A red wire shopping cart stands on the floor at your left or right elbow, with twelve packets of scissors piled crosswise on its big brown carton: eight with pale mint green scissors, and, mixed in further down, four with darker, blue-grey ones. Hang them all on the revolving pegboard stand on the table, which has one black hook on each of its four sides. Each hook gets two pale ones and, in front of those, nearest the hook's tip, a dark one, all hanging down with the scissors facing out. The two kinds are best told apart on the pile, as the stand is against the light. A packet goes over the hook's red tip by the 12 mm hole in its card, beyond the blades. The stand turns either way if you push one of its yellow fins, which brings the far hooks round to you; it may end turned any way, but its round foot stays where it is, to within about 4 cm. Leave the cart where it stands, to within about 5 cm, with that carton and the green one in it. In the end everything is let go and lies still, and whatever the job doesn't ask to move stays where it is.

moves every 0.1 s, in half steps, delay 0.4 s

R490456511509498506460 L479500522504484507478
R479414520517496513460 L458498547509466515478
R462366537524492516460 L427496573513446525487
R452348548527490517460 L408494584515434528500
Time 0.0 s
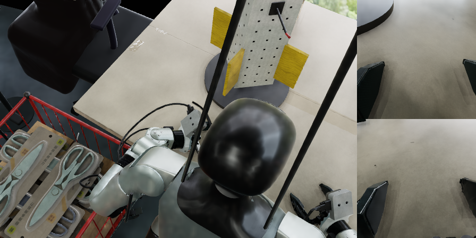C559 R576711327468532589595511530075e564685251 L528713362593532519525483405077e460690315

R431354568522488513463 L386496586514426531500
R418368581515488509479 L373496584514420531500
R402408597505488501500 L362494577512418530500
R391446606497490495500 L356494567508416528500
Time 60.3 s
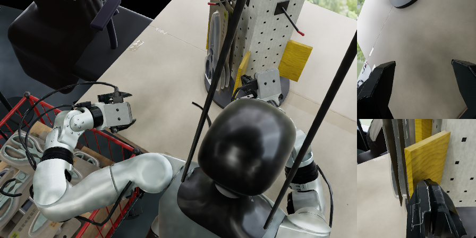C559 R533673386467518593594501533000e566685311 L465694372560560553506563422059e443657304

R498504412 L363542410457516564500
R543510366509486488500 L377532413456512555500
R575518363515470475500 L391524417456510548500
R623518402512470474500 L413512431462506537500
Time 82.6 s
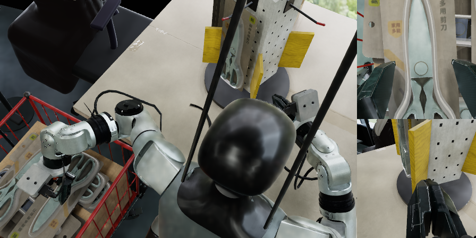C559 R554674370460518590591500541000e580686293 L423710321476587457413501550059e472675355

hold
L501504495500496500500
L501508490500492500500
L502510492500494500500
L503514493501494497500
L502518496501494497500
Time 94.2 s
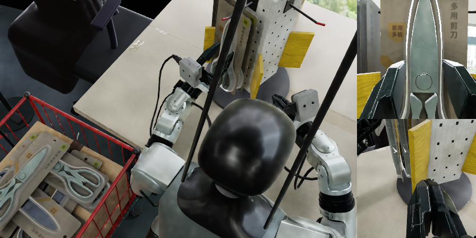C559 R554674370460518590591500541000e580686293 L529659396563449558566496425038e480698330

hold
hold
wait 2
R519500500500496500500 L500500500500500500523
R536500501500492500500 L500500500500500500523
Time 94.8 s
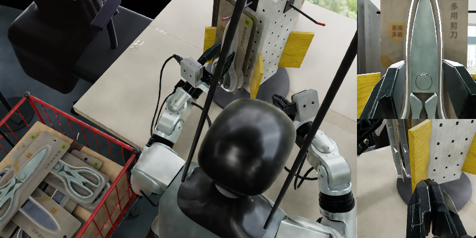C559 R554674370460518590591500541000e580685293 L530659396564449558566496425038e480698330

R527500528 L474500476500500500519
R506496555 L449502454
R486498565 L414518440494498506500
R483506560 L400528439492498510500
R481508542 L387556457484496519500
R478504530 L382570471481494526500
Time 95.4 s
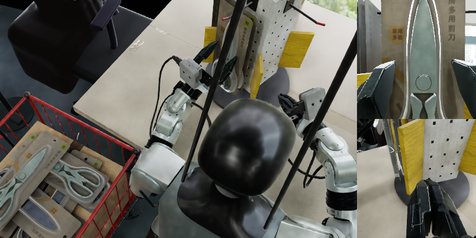C559 R557673374456517588590501544000e582683295 L526660393564450559566497425059e476698325

R471502513501506497500 L372580482474492534500
R461498505501508497500 L362584486469490538500
R442498500501510497500 L356576483467490541500
R428498502501512497500 L349572480466488540500
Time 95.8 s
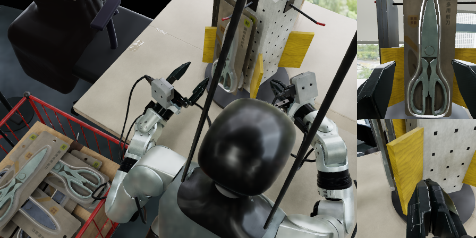C559 R553674382456518588589502545000e579682302 L508670384567463564568497427059e464693311

R414500513501514497500 L343562474462488542500
R401500523501512497500 L340558469459486541500
R405500537501510497500 L336546462455486542500
R414502548500508496500 L333540457453484543500
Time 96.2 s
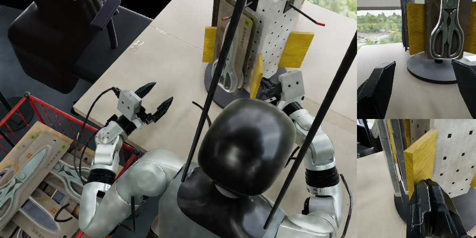C559 R546674383463518591593501537000e573684306 L486686380570493571571500430059e455683302

R436502549500506496500 L332532448450482545500
R450502545500506496500 L331528442447482547500
R476502480 L334530432440480548500
R493502420 L336532427436478549500
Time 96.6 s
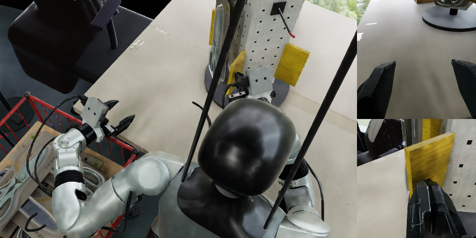C559 R530674389470518594595501531000e562685312 L460697373564530570574500433059e448671300

R536508375507486489500 L344532417433476548500
R567514368512470481500 L351532413431476549500
R606512393510464478500 L369526409436476544500
R612494422507462489500 L385518411441478541500
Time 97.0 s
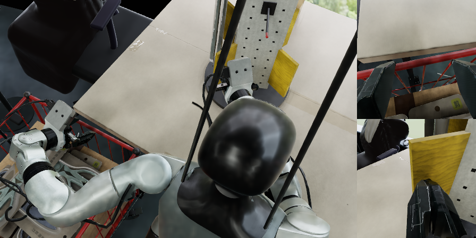C559 R527676388475520595597500526000e560685312 L435704363547567557578499437059e444661304

R634470489507474503500 L408508422453482534500
R649464538504482514500 L427502434461484528500
R653462566502488522500 L453496454475488517500
R658470567496490521500 L472492470486490511500
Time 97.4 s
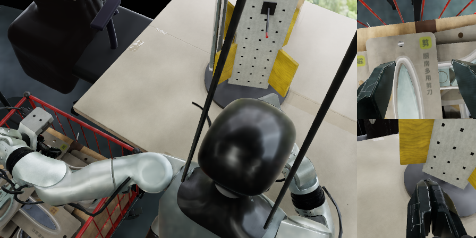C559 R545681369463523590590488541000e575687297 L414710350523592531584498445059e442656312

R610482562496494516500 L482490483494492506500
R570492558495498510500 L484490486496494505500
R510502555497500507500 L483490487499494505500
R476504557 L484488486497494507500
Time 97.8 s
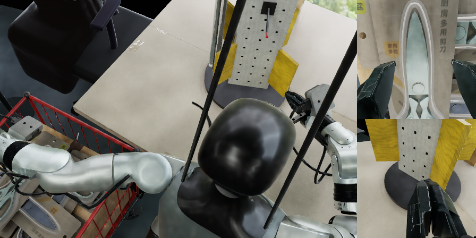C559 R569675377450518584586496552000e585678296 L407711344512598517586498449059e442655316

R461502547 L489490490498496504500
R464498541 L495496499
R470496512 L497498499
R469496491501502497500
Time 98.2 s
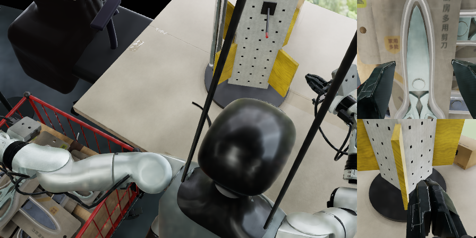C559 R574674387448517583585502553000e585672306 L406710342510598515587499450059e442655317

R455490469502506496500
R441486461503508498500
R417482459504508500500
R407480463504510500500
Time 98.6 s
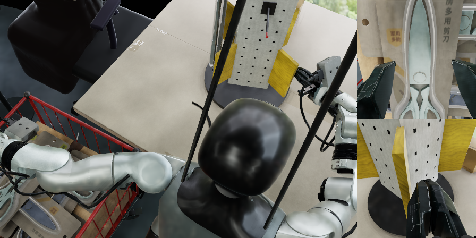C559 R569676391449519584586502551000e582673308 L405710342509598515587499451059e442654316

R416480474504508500500
R433482482504504500500
R474490476
R499494461e500516477
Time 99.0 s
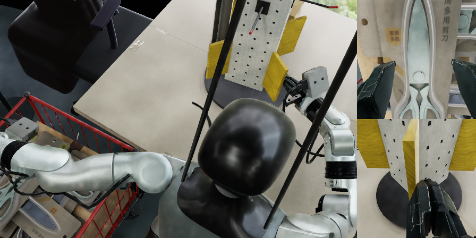C559 R558676385457520588590501543000e581680303 L405710342509598515587499451059e442654316

R519494451e510514463
R530490449 Le501492506
R528490455 Le500492507
R518488461
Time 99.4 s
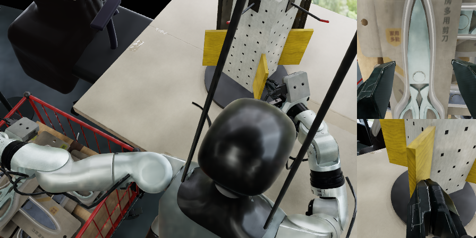C559 R552675380459519589591500542000e578684301 L405710342509598515587499451059e442654316

R507490477
R503492489
R498494497
hold
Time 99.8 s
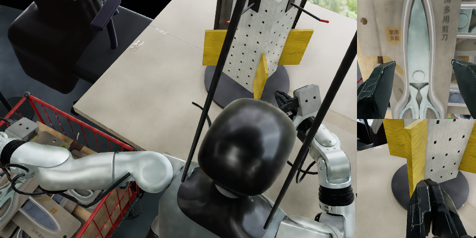C559 R557675372460519590591500541000e580685295 L405710342510598515587499451059e442653317

hold
hold
hold
hold
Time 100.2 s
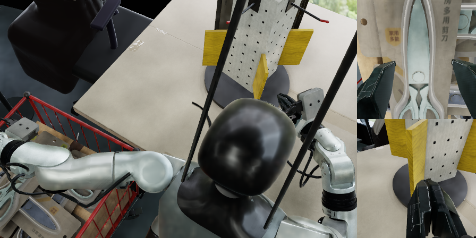C559 R557674371459518589591500542000e580685293 L405710342510598515587499451059e442653317

hold
L499502505
L499504510
L499506510
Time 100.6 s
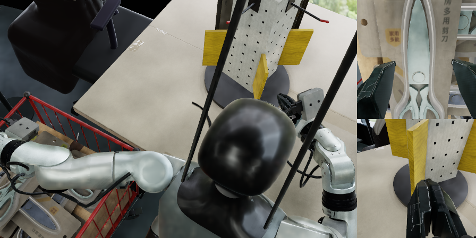C559 R557674371459518589591500542000e580685293 L405710342510598515587499451059e442653317

L500510504
L499514503497498499500
L500514500
L499514498
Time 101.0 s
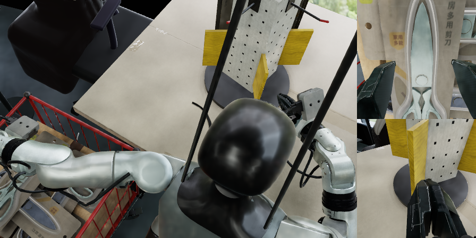C559 R557674371459518589591500542000e580685293 L405710344509598517587500452059e442654319

L500514496
L501512497
L501512495
L502514496
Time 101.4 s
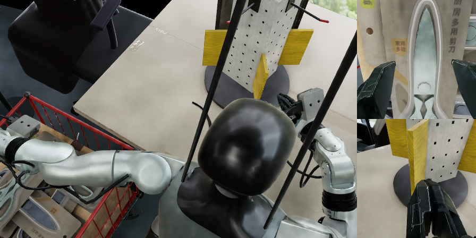C559 R557674371459518589591500542000e580685293 L405712345509598517588500453059e443656321

L503516498
L501518497
L499516494
L499516491
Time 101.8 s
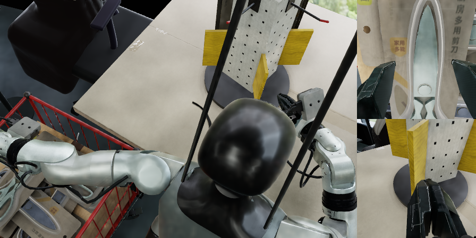C559 R557674371459518589591500542000e581685293 L405714345509598517588500452059e443658322

L500500500500500500500
hold
hold
hold
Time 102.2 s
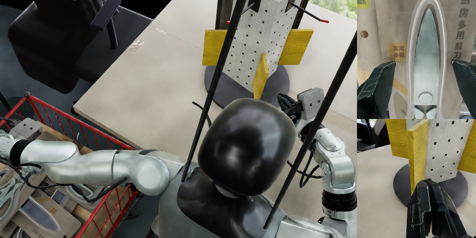C559 R557674371459518589591500542000e581685293 L405716345510598518588500453059e443660323

L503504501499502498460
L503504501499500498460
L502504499499500498460
L501502497497502499464
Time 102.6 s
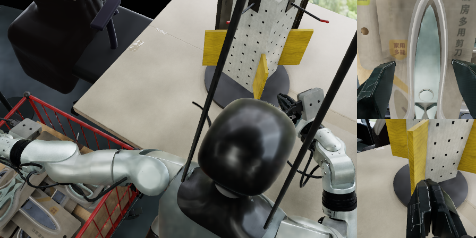C559 R557674371459518589591500542000e581685293 L405716345509598517588500453059e444660323

L502502499500502500464
L502502499500502500464
L502478499
L502454499
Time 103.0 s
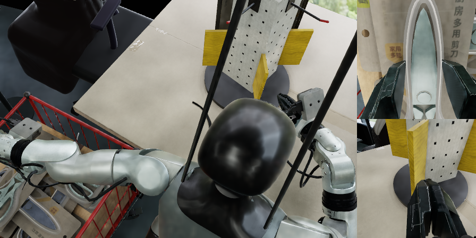C559 R557674371459518589591500542000e581685293 L405716345509598518588500453037e444660324

L502458503e492458472
L512478523508500498490
L511496526510500496490
L501496513
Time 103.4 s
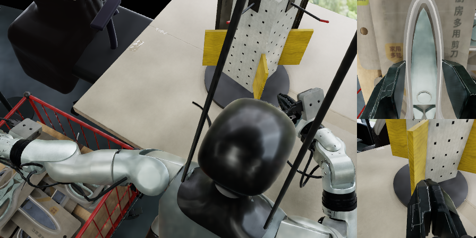C559 R557674371459518589591500542000e581685293 L404713342508599514588499453037e443659323

L499496510
L497496507
L498496501
L499498503
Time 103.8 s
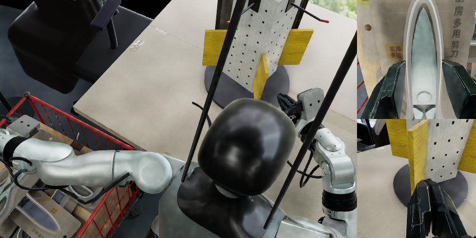C559 R557674371459518589591500542000e581685293 L405710344509598516588499452037e442654319

hold
hold
hold
hold
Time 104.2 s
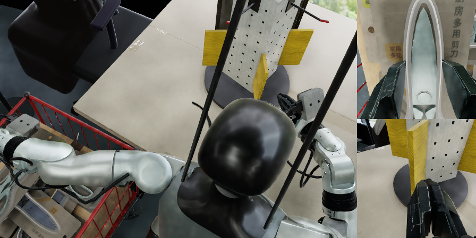C559 R557674371459518589591500542000e581685293 L405710345509598517588500452037e442654320

L511482522512500493490
L521464541523498488490
L536438570538500482490
L551424588548500475490
L571408602558504469490
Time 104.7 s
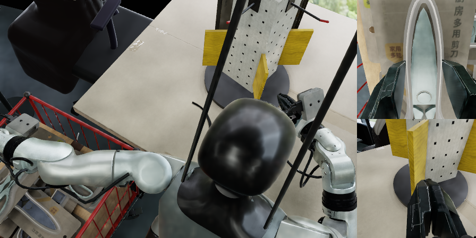C559 R557674371459518589591500542000e581685293 L405708346511597520588500452037e442653319

L583396606562506464490
L596386600564508463490
L601378593565510460490
L611374575563516461490
